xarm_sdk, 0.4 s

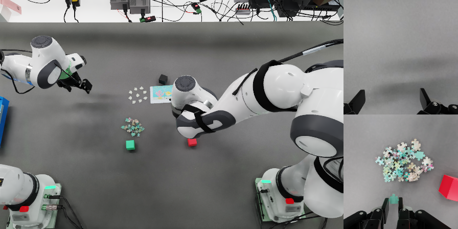R 305 -90 51, 1 1 -100, -92 -39 -1, 20. L 459 396 83, 0 0 -100, -14 -99 0, 89. Camera -80 -29 1024, 40 -3 -92, -3 -100 2
right.set_servo_cartesian([304.7, -90.3, 51.2, -179.4, 0.3, -67.1])
right.set_gripper_position(190)
left.set_servo_cartesian([458.6, 395.8, 82.8, 179.9, 0.1, -8.0])
left.set_gripper_position(850)

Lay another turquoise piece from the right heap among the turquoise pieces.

right.set_servo_cartesian([344.3, -93.6, 50.6, -179.4, 0.2, -59.7])
right.set_gripper_position(179)
left.set_servo_cartesian([458.7, 395.9, 82.9, 179.9, 0.1, -8.1])
left.set_gripper_position(849)
